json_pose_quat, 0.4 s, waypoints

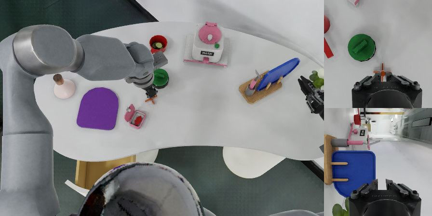R 528 -462 173, 85 53 1, -1 0 100, 19. L 516 41 35, 10 -11 -99, -84 -55 -2, 12. Camera 2 -20 1143, 39 2 -92, 4 -100 0
{"right": {"position": [0.528, -0.462, 0.173], "rotation": [0.346, 0.341, 0.615, 0.621], "gripper": 0.019}, "left": {"position": [0.516, 0.041, 0.035], "rotation": [0.027, 0.877, -0.475, 0.069], "gripper": 0.012}}

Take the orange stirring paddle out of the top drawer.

{"right": {"position": [0.529, -0.462, 0.173], "rotation": [0.346, 0.341, 0.616, 0.621], "gripper": 0.020}, "left": {"position": [0.516, 0.041, 0.033], "rotation": [0.026, 0.877, -0.475, 0.068], "gripper": 0.034}}
